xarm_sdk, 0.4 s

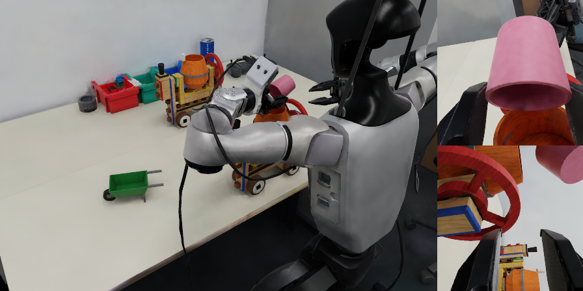R 203 -104 210, 33 94 -7, 19 0 98, 26. L 213 18 249, 14 -97 -18, -97 -9 -24, 47. Camera -325 574 625, 67 -49 -57, -59 -81 0
right.set_servo_cartesian([202.6, -104.2, 209.5, 93.8, -10.4, 160.0])
right.set_gripper_position(270)
left.set_servo_cartesian([212.7, 17.9, 249.1, -127.4, -72.5, -136.0])
left.set_gripper_position(486)

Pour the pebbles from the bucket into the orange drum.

right.set_servo_cartesian([202.4, -104.2, 209.3, 93.9, -10.3, 160.1])
left.set_servo_cartesian([210.5, 17.9, 251.2, -118.9, -74.0, -144.6])
left.set_gripper_position(23)
